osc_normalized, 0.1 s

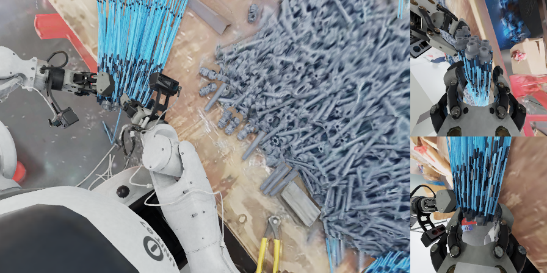R 228 314 55, 8 81 -58, 45 -55 -70, 72. L 187 390 52, 62 -56 -55, -44 33 -83, 59. Camera 224 15 906, 10 13 -99, 78 -63 0

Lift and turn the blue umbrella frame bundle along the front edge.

[0.001, -0.027, 0.045, -0.026, 0.023, 0.023, 0.04, -0.007, -0.031, 0.044, -0.032, 0.029, 0.023, 0.32]
